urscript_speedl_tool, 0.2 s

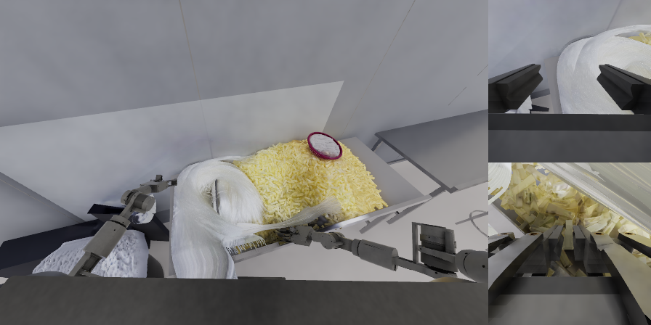R 221 1033 361, -56 75 34, 56 4 82, 14. L -457 813 595, 1 68 74, 100 -1 -1, 74. Base. Camera 1077, 0 74 67, 100 0 0

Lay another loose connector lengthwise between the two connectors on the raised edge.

speedl(in_tool([0.074, -0.059, -0.001, -0.22, -0.22, 0.34]), a=5) # right
rq_move(255) # right
speedl(in_tool([-0.013, 0.001, 0.013, 0.00, 0.01, 0.00]), a=5) # left
rq_move(0) # left
set_base([0.000, 0.000, 0.00])
